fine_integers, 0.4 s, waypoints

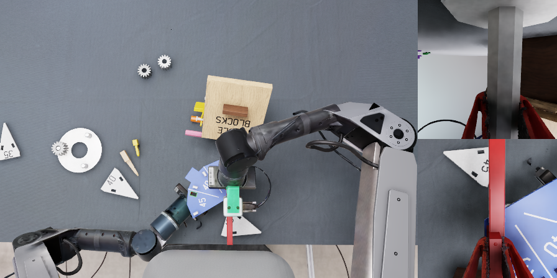R 256 -44 178, -33 2 -94, 2 100 1, 9. L 263 12 79, 65 -68 -33, 72 69 1, 24. Camera 279 0 995, 11 1 -99, -2 -100 -1
25608,-4355,17788,-183,-28077,-218,883,26289,1171,7941,7671,17895,-5359,2399

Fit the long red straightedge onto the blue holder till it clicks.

24808,-4378,17694,-99,-28022,-210,0,26289,1199,7937,7664,17899,-5361,0
